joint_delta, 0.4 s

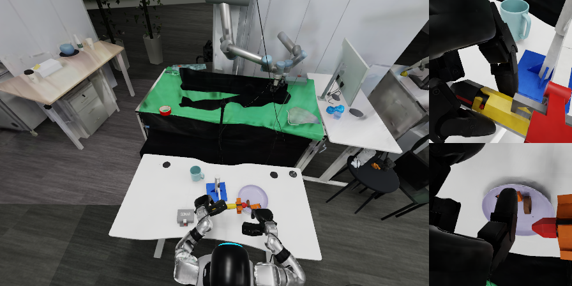R joints -5 -55 17 -39 -42 38 37, 250 -164 153, -7 17 -98, 95 31 -2, 46, tips -11 55 133, -10 112 130, -48 45 62. L joints -28 15 -34 -12 57 70 -35, 322 63 137, 0 -39 -92, -100 -6 3, 27, tips 5 -71 131, 6 -104 130, -40 -46 63. Camera -86 56 1163, 66 2 -75, 5 -100 2

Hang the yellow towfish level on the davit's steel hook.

R500500500500500500500506t500501500i500500500 L501500503506506493497473
